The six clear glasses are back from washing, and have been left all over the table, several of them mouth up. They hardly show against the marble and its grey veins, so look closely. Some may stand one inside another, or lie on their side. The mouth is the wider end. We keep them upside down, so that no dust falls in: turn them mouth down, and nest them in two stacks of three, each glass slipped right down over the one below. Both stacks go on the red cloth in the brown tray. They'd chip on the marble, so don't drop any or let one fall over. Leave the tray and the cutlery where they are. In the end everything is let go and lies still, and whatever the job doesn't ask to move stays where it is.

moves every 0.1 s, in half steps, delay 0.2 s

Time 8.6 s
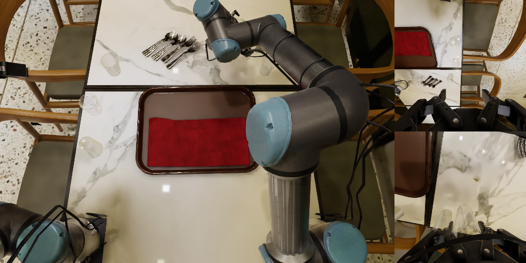C570 R544721420554582520465501594065 L384643342501588547400501500088

R502480502
R500486502
R500490502
R500494500
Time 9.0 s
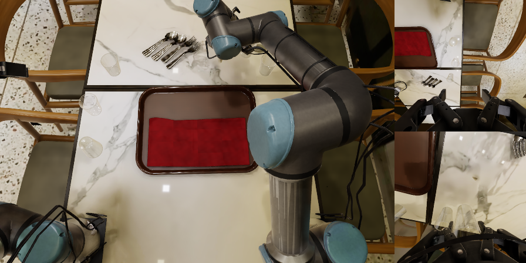C570 R544718420554582520465501594065 L384643342501588547400501500088

hold
hold
hold
R500504500
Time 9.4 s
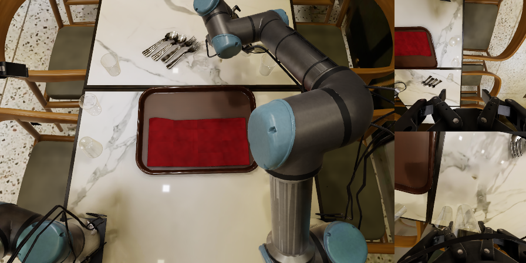C570 R544716420554582520465500594065 L384643342501588547400501500088

R500504500
R500504500
R500504500
R500504500
R500504500
R498504500502500502490
R490506497503500510490
R476506496508502521490
R456502494513506535490
R436490493520508548490
R416482491525508562490
